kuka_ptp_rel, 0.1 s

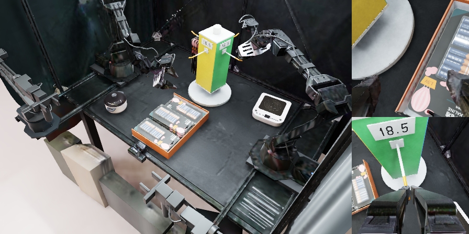R joints -33 -24 21 7 55 -9, 176 -150 301, 23 58 -78, 92 -39 -2, 0. L joints -24 -2 35 64 53 -87, -10 71 167, 53 -59 -61, -83 -51 -23, 55. Camera -758 -557 963, 53 44 -73, 64 -77 0

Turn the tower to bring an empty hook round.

R: PTP_REL {A1 2.50, A2 -0.23, A3 0.25, A4 -1.98, A5 -0.14, A6 3.31}
L: PTP_REL {A1 0.18, A2 0.97, A3 -2.13, A4 -3.71, A5 -0.07, A6 4.26}
L: GRIP(55.2)
